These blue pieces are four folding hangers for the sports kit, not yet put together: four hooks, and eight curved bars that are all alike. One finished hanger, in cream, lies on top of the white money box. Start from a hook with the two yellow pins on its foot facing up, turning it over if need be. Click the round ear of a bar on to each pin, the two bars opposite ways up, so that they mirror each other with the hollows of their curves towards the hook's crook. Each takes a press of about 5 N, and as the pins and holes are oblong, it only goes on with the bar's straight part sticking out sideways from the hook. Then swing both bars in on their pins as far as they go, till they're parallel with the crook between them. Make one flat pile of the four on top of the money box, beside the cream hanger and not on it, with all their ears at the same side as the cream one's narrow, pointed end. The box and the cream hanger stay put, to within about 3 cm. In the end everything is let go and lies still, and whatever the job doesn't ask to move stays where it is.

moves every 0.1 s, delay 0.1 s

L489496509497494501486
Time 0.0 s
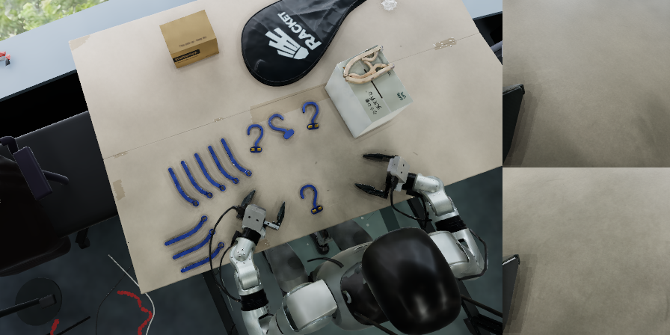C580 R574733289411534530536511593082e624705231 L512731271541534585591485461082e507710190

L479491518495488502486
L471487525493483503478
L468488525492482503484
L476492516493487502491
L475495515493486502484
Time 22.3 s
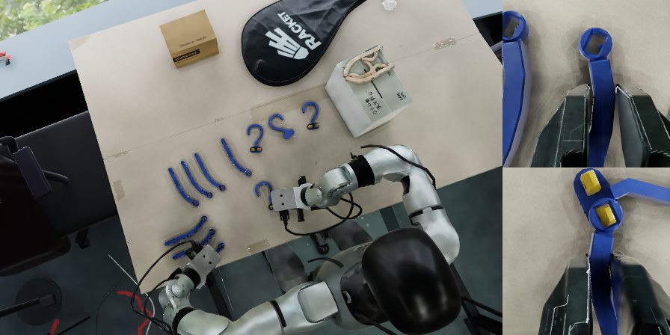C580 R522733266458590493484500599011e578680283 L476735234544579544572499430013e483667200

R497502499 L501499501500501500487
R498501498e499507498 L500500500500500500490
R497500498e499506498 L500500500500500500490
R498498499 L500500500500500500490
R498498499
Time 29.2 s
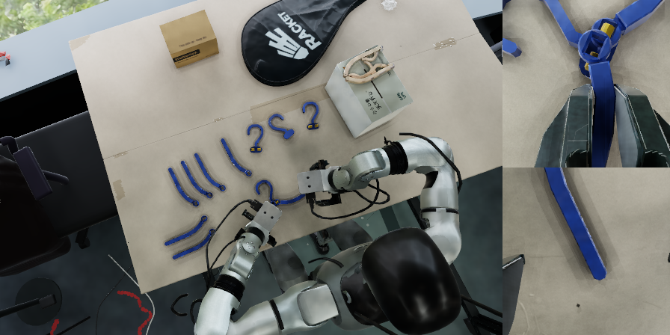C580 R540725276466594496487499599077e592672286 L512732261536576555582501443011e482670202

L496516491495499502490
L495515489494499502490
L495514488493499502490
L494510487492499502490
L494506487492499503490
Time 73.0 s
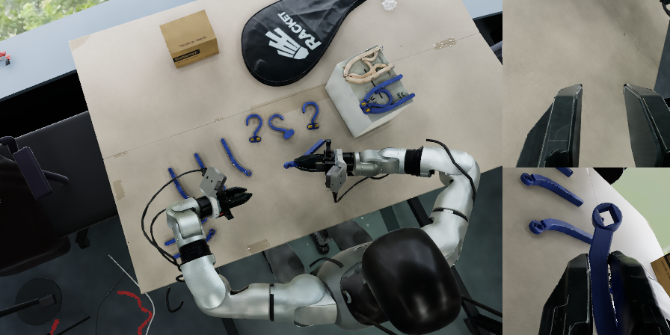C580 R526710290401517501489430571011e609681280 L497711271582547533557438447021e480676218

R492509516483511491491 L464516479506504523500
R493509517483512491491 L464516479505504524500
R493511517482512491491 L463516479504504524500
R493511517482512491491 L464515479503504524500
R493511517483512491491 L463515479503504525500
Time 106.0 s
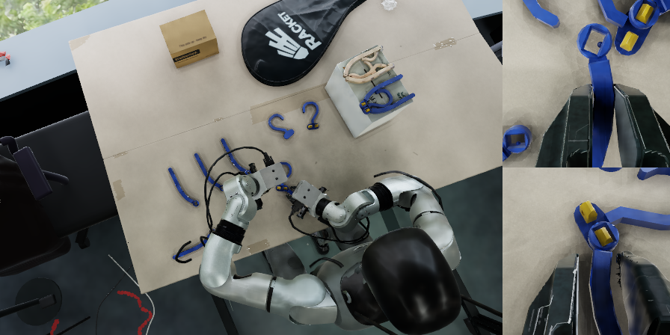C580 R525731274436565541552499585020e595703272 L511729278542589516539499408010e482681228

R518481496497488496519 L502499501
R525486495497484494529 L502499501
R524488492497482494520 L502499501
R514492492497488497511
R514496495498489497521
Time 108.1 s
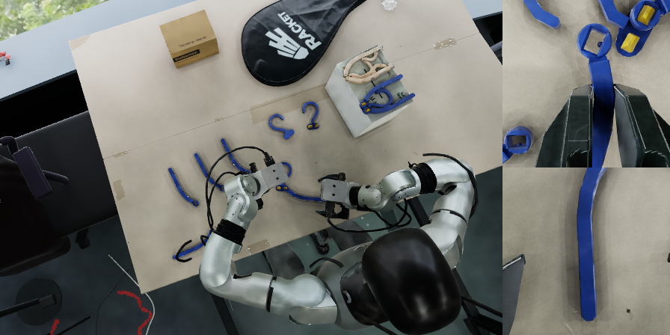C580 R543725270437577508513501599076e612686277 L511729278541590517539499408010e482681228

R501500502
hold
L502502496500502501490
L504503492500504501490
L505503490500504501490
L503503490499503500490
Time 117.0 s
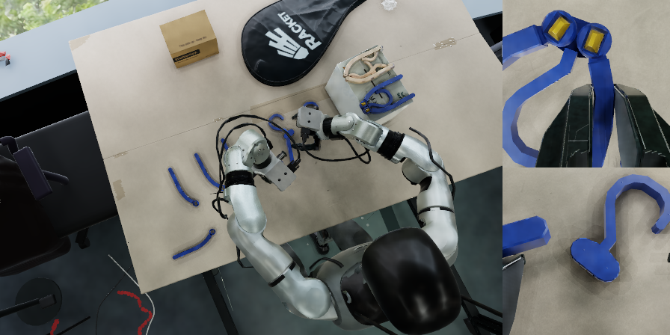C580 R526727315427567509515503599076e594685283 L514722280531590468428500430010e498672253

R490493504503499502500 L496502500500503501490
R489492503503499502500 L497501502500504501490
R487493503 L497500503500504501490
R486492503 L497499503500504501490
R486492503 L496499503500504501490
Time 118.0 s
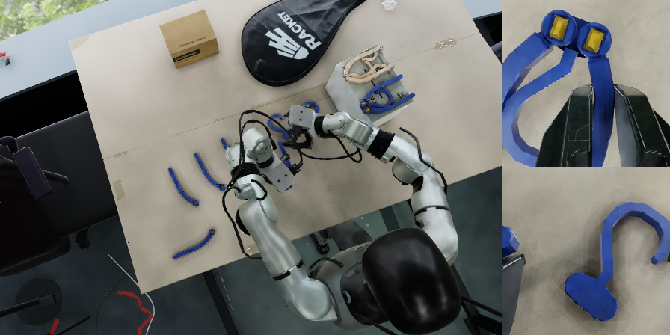C580 R522728316426566510515502599076e589686283 L515722279528589464422500438010e504671257

R495493501 L496499504
R496495501 L498499503
R498497500 L498499502
R498498500 L499499502
hold
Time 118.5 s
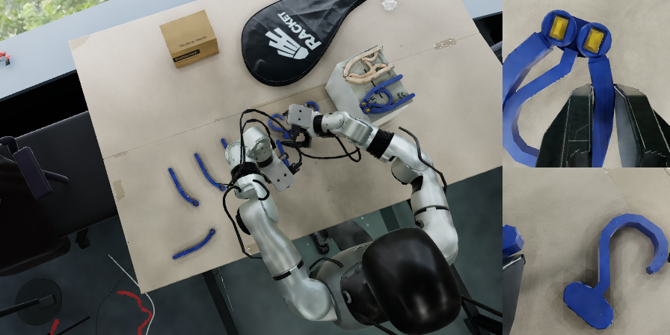C580 R520726317425566511515500599076e588685284 L514722280526590465422499438010e504671257

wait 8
R506499502 L500500500500500500490
R512498504
R521494507 L504504492500505500490
R530493510 L507508483500509500490
R523496507 L504518473497512502490
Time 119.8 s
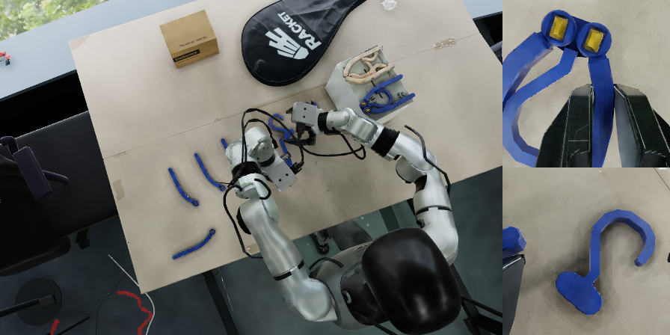C580 R524724318425565511513499599076e591684284 L516722280527591467420502440010e504670257

R511499503 L502527469496512503490e494495496
R503501500 L499528479497508503490e492507496
R504502502 L500524490499505502490
R504502502 L499519497
R504502502 L498514499
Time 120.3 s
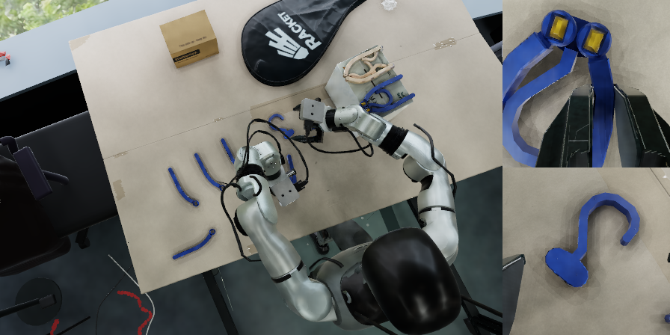C580 R528723319425565510513499599076e594683284 L518731272522590462413500450010e503668256

R503502502 L498510499
R502501501 L498508499e494511497
R502501501 L498505498499500501514e494510497
L497503499500500501508
L498501500500501501505
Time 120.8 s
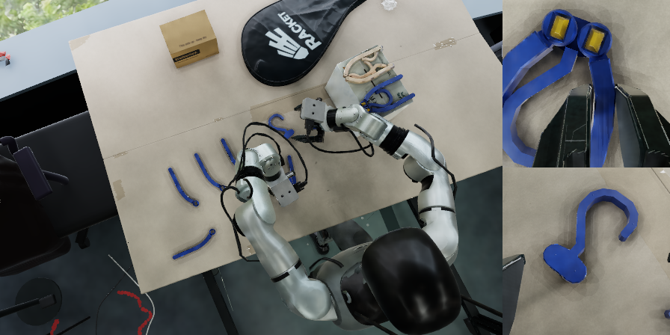C580 R528723319425565510514500599076e594683284 L518734273522590463413500450016e502672256

L498502497
L498502497
L498502497
L498502497
L499501498
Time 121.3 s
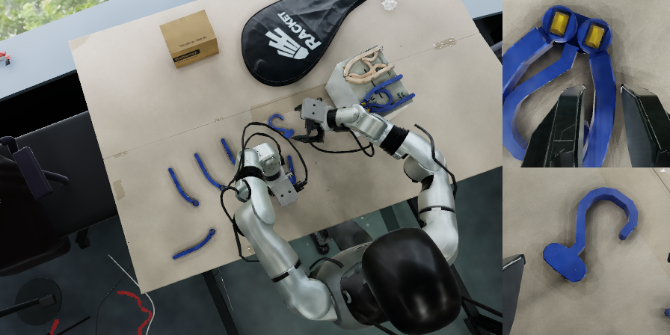C580 R528723319425566510514500599076e594683284 L518734272521590463413500450018e502672256

hold
L499496500
L500491500
R496498486500496495482 L501483500
R492495471500493490482 L502478501
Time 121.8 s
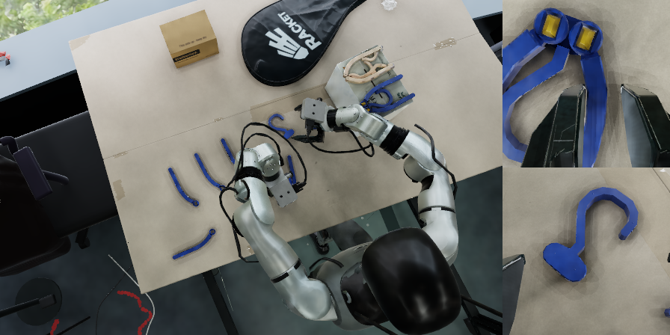C580 R528723319425566510513500599073e594683284 L517733272520590462413499451018e501671255

R493496474500493491490 L502485500
R493499471500492490481 L495488495
R493501468500492488482 L489489491
R491500466501491488490 L486488490
R490504463500490487480 L483489486
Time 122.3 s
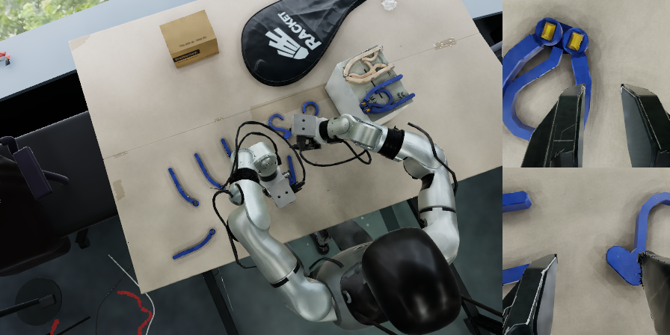C580 R525722307435576502502499600042e592679285 L515726271521590463414500450018e498665252

R490507462501490486481 L477488483
R492507465501491487490 L477488483e484494483
R494509468501492487500 L476491482e484497483
R494510472500493489500 L478493483
R494509475501493490500 L480495484
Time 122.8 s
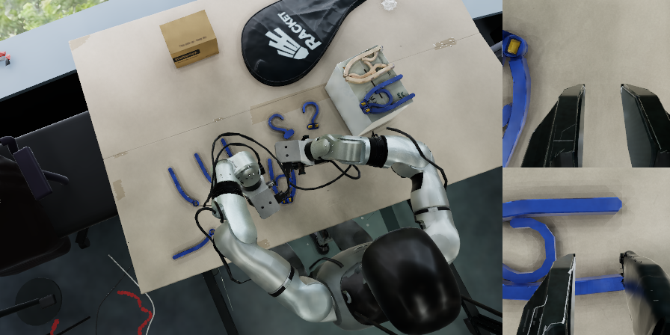C580 R521724291450586494488500599024e584677285 L504721264521591463414499449018e492662246

R496508483501495492500 L484496487
R498505491501497495500e489504497 L487498490
R500502498e495504498 L488500491
R499499502 L489501492
L490502493
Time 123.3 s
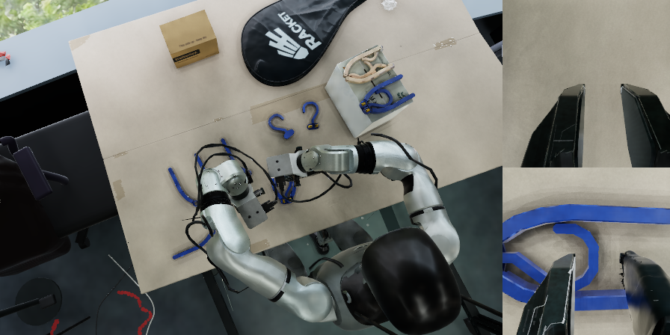C580 R520726285458590492483501598024e578678284 L498720259521590463413500450018e489662242

L491502494
L492501494
L492501494
L493501495
L495501496
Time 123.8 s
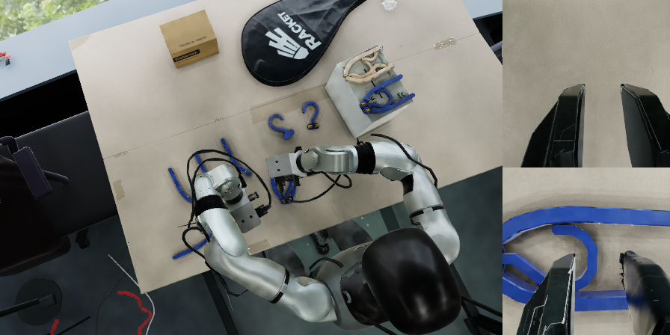C580 R520726285458590492482500598024e578678284 L495720257521590463413500451018e488662240

L498501498
L499501498
L499501499
hold
hold
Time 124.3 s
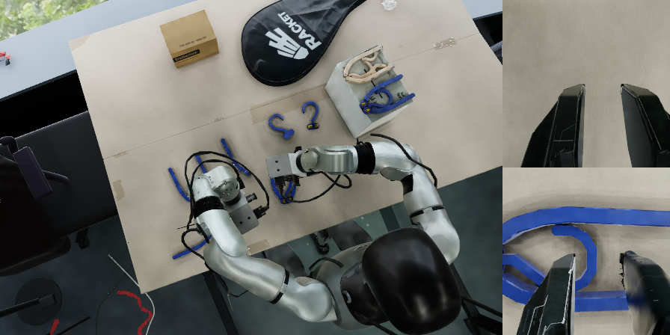C580 R519726285458590492482500598024e578678284 L493720257520591463413499451018e487663240

hold
hold
hold
hold
hold
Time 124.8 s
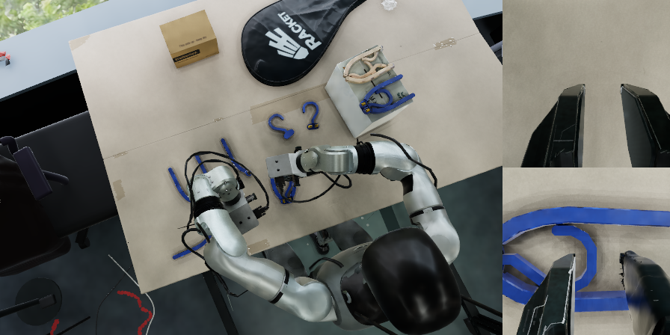C580 R519726285458590492482500598024e578678284 L494720257521590462413499451018e487663240

R501511500
R501521499500501500500
R501525499
R500522500
R500514501501500500494
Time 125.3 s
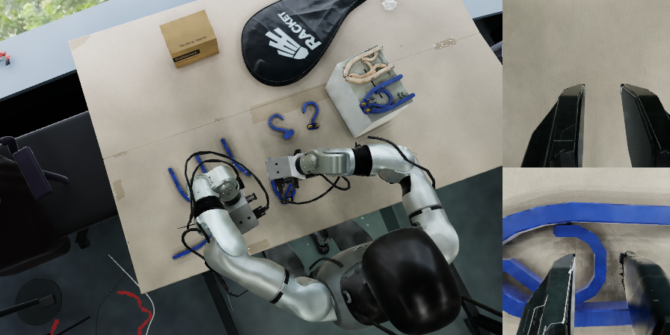C580 R520732285458590492483501599024e578681283 L494720257521590462413499451018e487663240

R500509500500500500494
R501505500500500500489
R501503500500500500492
R501502499
R501502499
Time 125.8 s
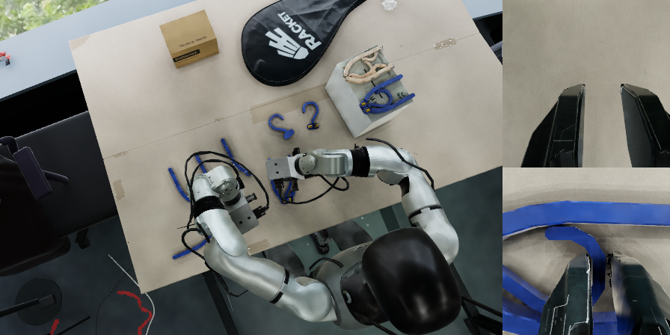C580 R519734285457590492484501599011e578683283 L494720257521590462413499451018e487663240

R501502499
R501502499
R501502499500500499490
R501502499500500499490
R502502499500500499494
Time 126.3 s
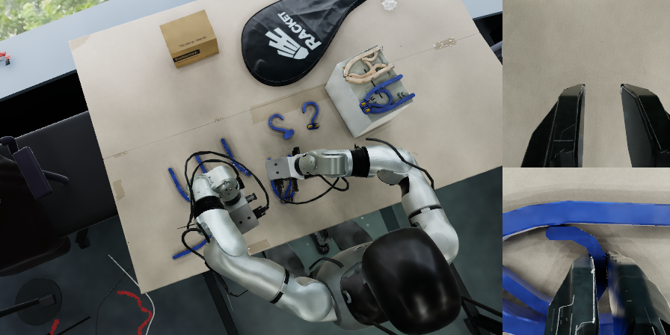C580 R519735285457590493484500599007e578683283 L494720257521590462413499451018e487663240

R502501499500500499495
R501501499500500499495
R501500499
R501499500
R501486500
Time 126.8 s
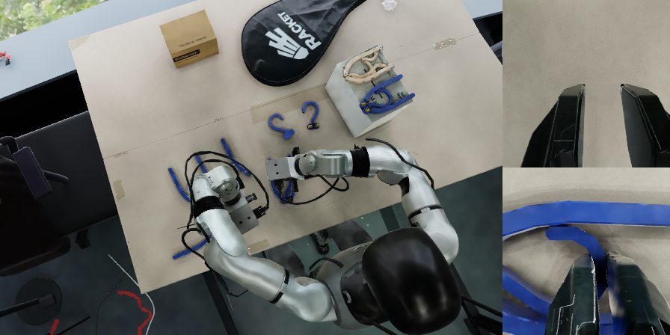C580 R519735285457590493483500599007e578683283 L494720257521590462413499451018e488663240

R501474500
R500464510500504501495 L507500508500493498500
R500460521501508502495 L513499517500486496500
R500470519500508502495 L512499517500486497500
R501471521500509501495 L511498516500486497500
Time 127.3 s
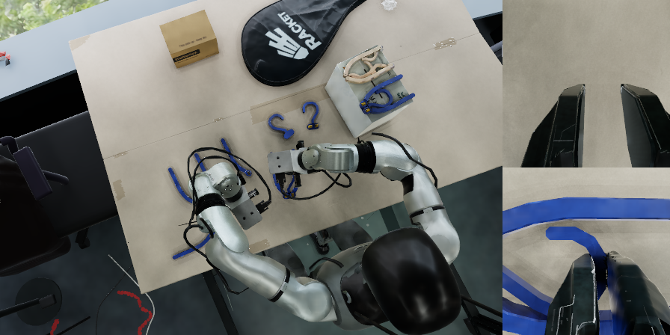C580 R521725289460591496488499599007e578677284 L496720260526590464417501444018e488663242

R502468524500510501495 L511499516500486497500
R503462530501513501495 L513499519500484496500
R502472521501510502495 L509499513500489498500
R503473520501510502495 L509499513500489498500
R506469523501512501495 L510499515501488497500
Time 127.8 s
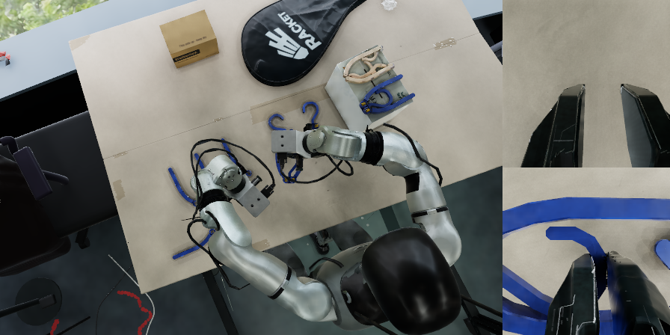C580 R523715297461592501502499600007e577669284 L501720266536588469429504429018e490664244

R507461529501514501495 L514498519501485496500
R505472521501511501495 L510498514501489497500
R509475522501512501495 L511498514500489497500
R514473525501514501495e502476496 L513498517501487496500
R515467528502516501495e501472494 L515498520501485496500e500502500
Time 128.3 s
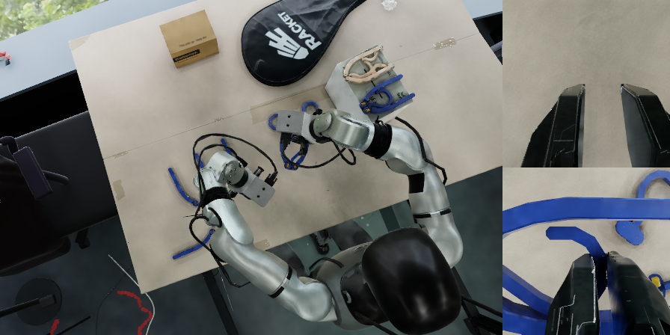C580 R526704305462592507519500598007e577662284 L505720271544587476443506418018e491664245

R519471526501517501495 L515498522501484496500e499502500
R523474525501518501495 L517498524501483495500
R522477522501516501495 L513498520501486497500
R527478522501517501495 L516498520501485496500
R531480522502518501495 L517497522501484495500
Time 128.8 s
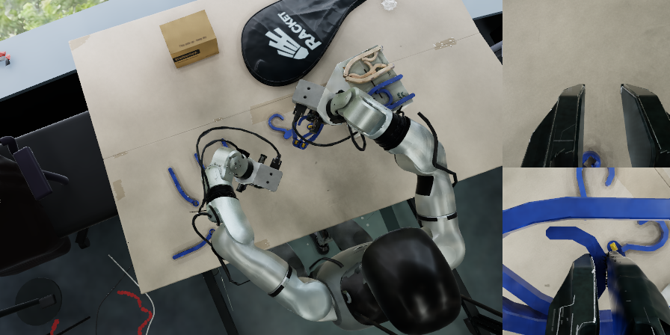C580 R534693314465592516541500591007e578653282 L511721279552584487463508407018e491665246

R531482520502517501495 L515497521502485495500
R531485517502516501495 L514497521502485496500
R534485516502516502495 L515497522502485496500
R537486516502516502495e522490498 L516497522501485496500
R538491514502515502495e525492498 L515497521501486496500
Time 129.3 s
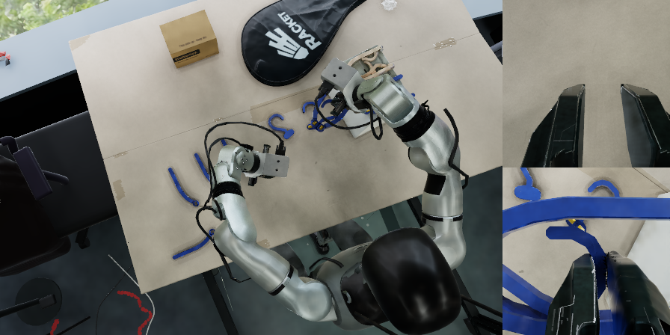C580 R549688322471592525563499578007e584651282 L517722287558581499486510402018e492665247

R538495512501514502495 L514496521502485496500
R537496511502514502495 L515495522502485495500
R525497508501509501495 L511495516502490496500
R526497507501509502495 L512495517502490497500
R532498509502510502495 L512496518502488497500
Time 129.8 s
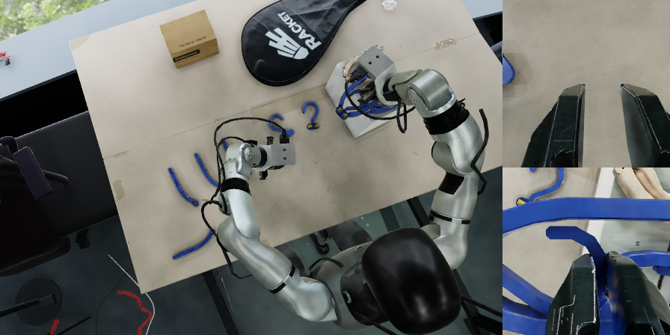C580 R565688326476592531577499564007e594650282 L522722294561578511506510401018e494665249

R540499511503513502495 L515497520501486496500
R525498506502509502495 L511495516502490496500
R525499506502509502495e515495493 L513495518502488496500
R531500507501510503495e517495492 L516496522502485495500
R531501508502510502495 L515497520501487496500
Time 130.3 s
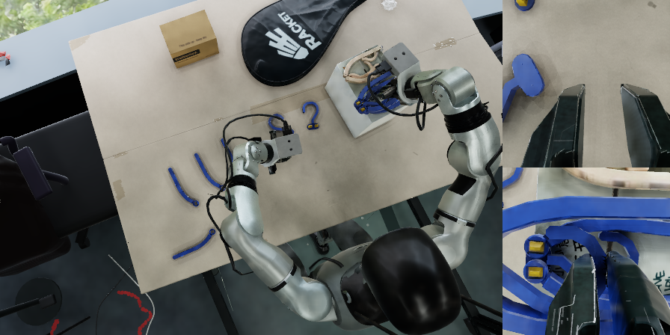C580 R579688329480591535586499552007e601651280 L526723301561576522524509403018e496665251

R514501505501505501495 L515496524502484495500
R504498504502502501495 L517498526502481495500e506507506
R502498503 L519498531502477494500
R500497502 L521497531501478494500
R501497502 L522497531501478494500
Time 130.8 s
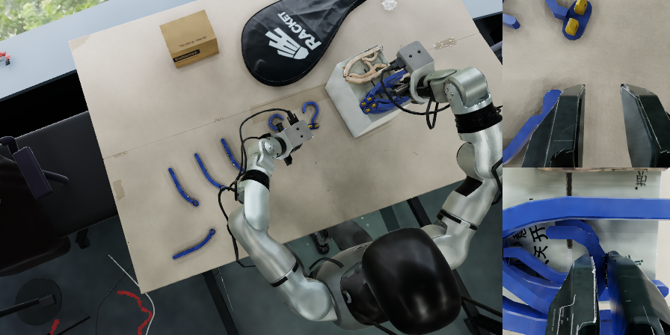C580 R584689330482591537588499547007e605650279 L534725310558572538549507413018e500668254

R500497502 L518497532502476494500
R500497502 L515497530502477494500
R500498502e499495498 L513497527502480495500
Re499494498 L509496524502484496500
L506495515502490497500e506511502
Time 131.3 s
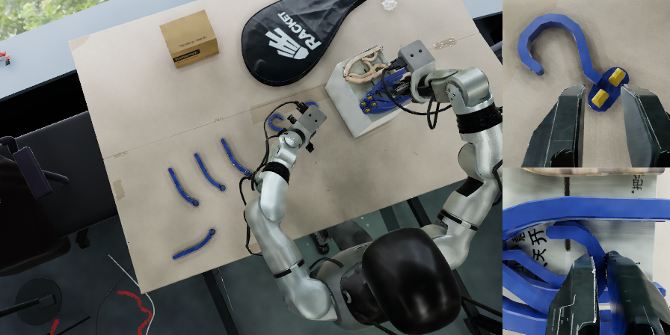C580 R584688331481590538589499546007e605650279 L542727321548568555573503432018e507672258

L504494513502492497500e504510501
L502494513502493499500
L505492515503493500500
L505494512502494499500
L504496510502494498500
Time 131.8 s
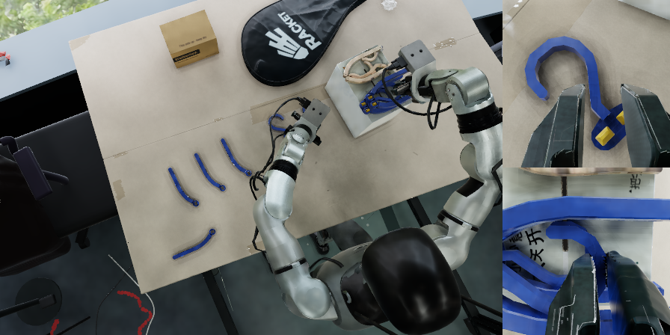C580 R585689331481591538589499546007e605649278 L545727326544567560581500441018e511676260

R499498500 L504496510502494498500
R499498500 L504496510502494498500
L503495507501496499500
L499494505501497500500
L499495503e499504499
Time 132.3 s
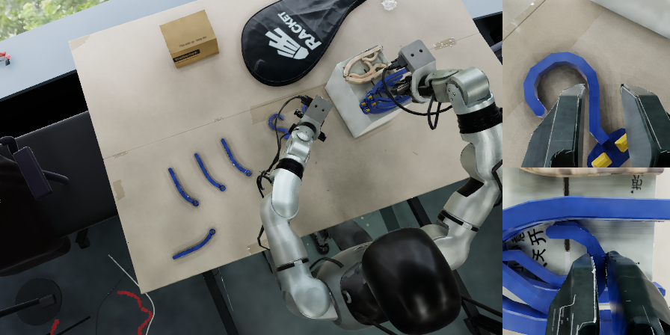C580 R584689331481590538589500546007e605649278 L546728328540566564585499448018e514678260

L501494503e499504499
L500492504503500501500
L500492504
L500495502
L501496502
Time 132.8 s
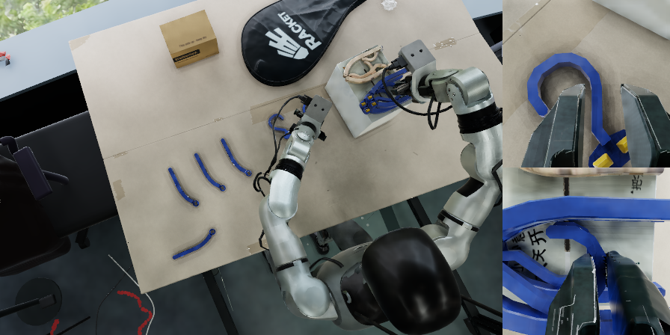C580 R584689331481590538589500546007e605649278 L546727329539565565586499449018e514679260

L501498501
hold
hold
hold
hold
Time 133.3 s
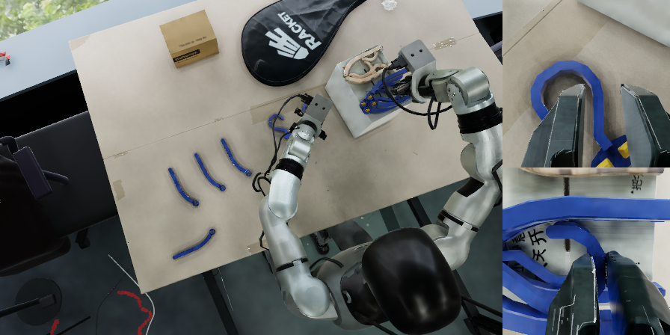C580 R584689331481590538589500546007e605649278 L546726329539565565586500449018e514680260

R500506500 L500511501
R499512500500498500495 L501520503
R499515500 L501523503
R497514501 L494520503
R497511501 L492513503
R498509501 L495508501
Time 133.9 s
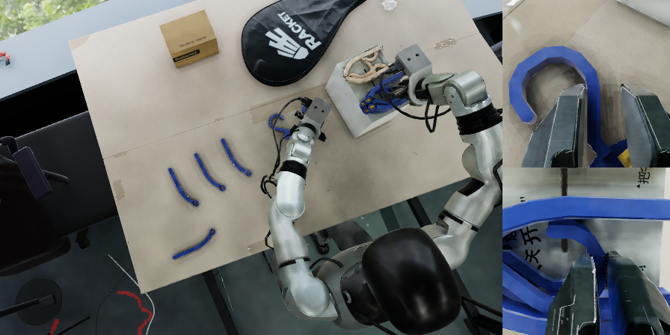C580 R585693330481591538588499547007e607651278 L547733330540564565586498449018e519684260

R498506500 L497505500500500501491
R498505500 L497504499500500501491
R498503500500500500514 L497503500500500501486
R499502501500500500509 L499503499500500501490
R499501501500500500506 L498503499500500501494
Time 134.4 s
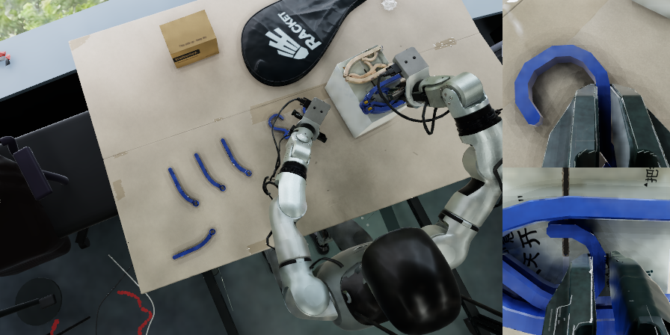C580 R585695330481590538588499547012e608652278 L547734330540564566586499449006e520685260

L499503499499500501494
R498502500 L498503499499500501494
R498502500 L499503499
R498501500 L499502498
L499500499
